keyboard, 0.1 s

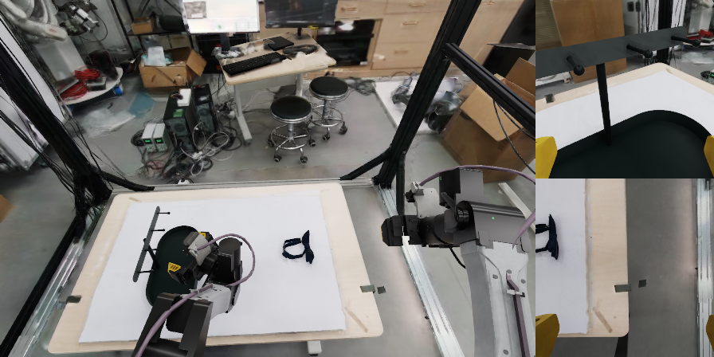R 320 564 329, -2 89 46, 100 2 1, 94. L -273 720 370, -89 11 45, 46 6 89, 93. Camera 894, -2 74 67, 100 3 0

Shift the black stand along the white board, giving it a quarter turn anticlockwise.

esc
